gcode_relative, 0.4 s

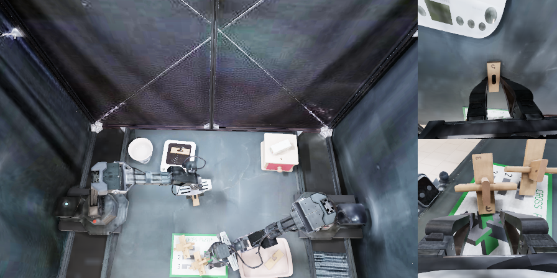R -186 -3 23, -31 78 -54, 93 36 -2, 37. L 78 71 20, 0 0 -100, 21 -98 0, 28. Camera -222 7 1257, 43 0 -90, 2 -100 1

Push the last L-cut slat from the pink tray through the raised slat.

T1 G91 G1 X8.8 Y-25.2 Z43.1 A-0.4 B-0.2 C0.0 S44.0
T2 G91 G1 X-2.0 Y-0.6 Z23.4 A-6.6 B-2.0 C-3.9 S0.0
